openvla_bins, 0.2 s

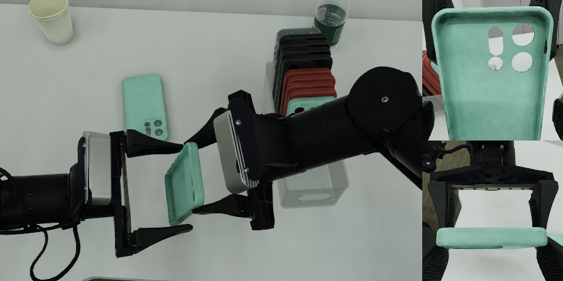R -13 42 510, -78 30 55, -14 -94 32, 73. L -43 60 552, 96 -4 29, 14 94 -32, 97. Camera 691, 0 -50 -86

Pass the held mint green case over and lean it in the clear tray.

128 128 128 128 128 128 161 115 127 125 128 126 127 255
